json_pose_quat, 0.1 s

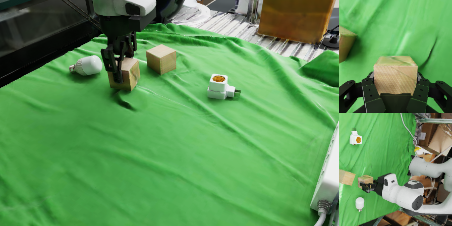R 530 113 52, 0 0 -100, -97 -24 0, 56. Camera 69 -334 418, 65 44 -62, 54 -84 -3
{"arm": {"position": [0.530, 0.113, 0.052], "rotation": [0.000, -0.789, 0.614, 0.002], "gripper": 0.056}}

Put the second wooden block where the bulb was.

{"arm": {"position": [0.531, 0.114, 0.050], "rotation": [0.000, -0.789, 0.615, 0.004], "gripper": 0.016}}
